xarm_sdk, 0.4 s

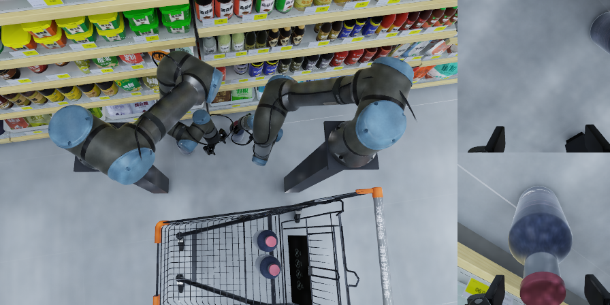R 319 -69 -1297, 23 25 -94, -74 67 0, 79. L 159 38 -1197, -22 -25 -94, 75 -67 0, 79. Camera -261 6 474, 23 -1 -97, -1 -100 1
right.set_servo_cartesian([318.9, -69.2, -1297.3, -179.8, 20.0, -132.3])
right.set_gripper_position(763)
left.set_servo_cartesian([158.8, 37.5, -1196.6, -180.0, 19.2, 48.2])
left.set_gripper_position(765)

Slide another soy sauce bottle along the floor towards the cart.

right.set_servo_cartesian([318.9, -68.5, -1304.9, -179.8, 20.1, -132.3])
left.set_servo_cartesian([158.7, 37.5, -1196.7, -179.9, 19.2, 48.2])
left.set_gripper_position(759)
